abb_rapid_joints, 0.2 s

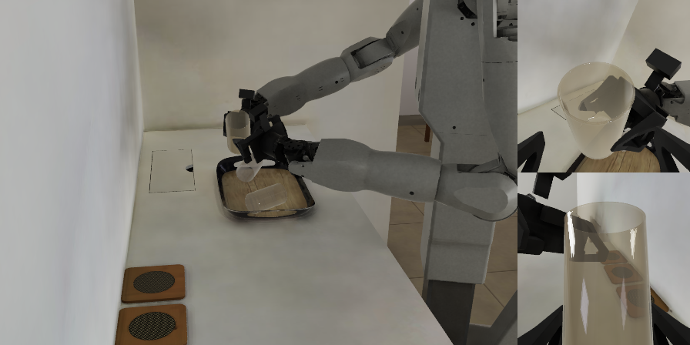R joints -39 -35 61 71 -48 20 59, 597 -8 282, -2 100 -5, 100 2 8, 65. L joints -8 6 -6 -104 23 17 35, 557 54 312, 70 -71 2, -66 -65 37, 89. Torso joints -135. Base. Camera 272 1529 813, 16 -91 -38, -98 -17 0
T_ROB_R: MoveAbsJ [-39.0,-35.2,61.5,70.8,-47.9,19.9,58.7], vmax, fine, tool0;
T_ROB_R: g_MoveTo 64.8;
T_ROB_L: MoveAbsJ [-8.3,6.0,-6.0,-103.6,23.5,16.8,34.8], vmax, fine, tool0;
T_ROB_L: g_MoveTo 89.1;
Set_torso [-135.0];
Set_base [0.0,0.0,0.0];

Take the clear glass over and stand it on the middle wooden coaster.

T_ROB_R: g_MoveTo 49.9;
T_ROB_L: MoveAbsJ [-5.2,4.5,-7.6,-101.0,22.5,16.8,33.7], vmax, fine, tool0;
